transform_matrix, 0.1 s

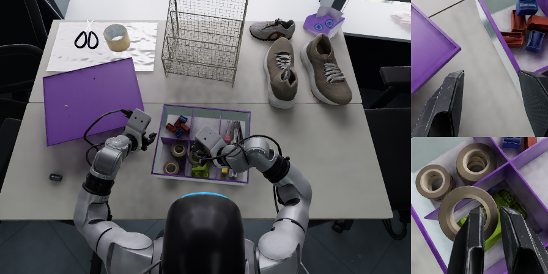R 291 13 95, 37 55 -75, 77 -63 -9, 11. L 364 176 82, 65 -30 -69, -48 -88 -7, 41. Camera -2 7 851, 41 -1 -91, 1 -100 1
right matrix: 0.520 0.770 0.370 0.291 0.544 -0.632 0.551 0.013 0.658 -0.085 -0.748 0.095; gripper: 0.011
left matrix: 0.587 -0.476 0.655 0.364 -0.376 -0.876 -0.301 0.176 0.717 -0.069 -0.693 0.082; gripper: 0.041

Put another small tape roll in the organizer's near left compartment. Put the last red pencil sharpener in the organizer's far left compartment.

right matrix: 0.473 0.817 0.331 0.288 0.604 -0.574 0.553 0.053 0.642 -0.062 -0.765 0.091; gripper: 0.000
left matrix: 0.586 -0.361 0.726 0.354 -0.269 -0.931 -0.245 0.209 0.764 -0.052 -0.643 0.086; gripper: 0.045
